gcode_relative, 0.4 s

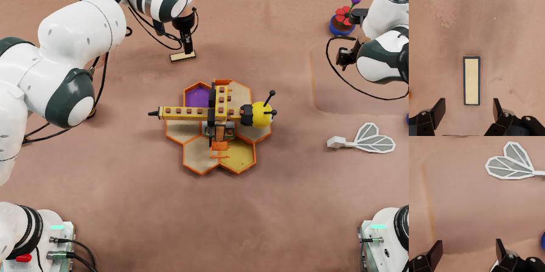R 467 -440 158, 10 -17 -98, -17 -97 15, 76. L 624 95 76, 0 0 -100, 98 22 0, 69. Camera -89 19 1042, 36 1 -93, 0 -100 -2

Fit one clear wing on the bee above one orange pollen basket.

T1 G91 G1 X13.4 Y-43.8 Z-8.8 A-1.0 B-0.7 C-0.6 S76.2
T2 G91 G1 X-0.2 Y0.2 Z0.1 A0.0 B0.0 C0.1 S69.3
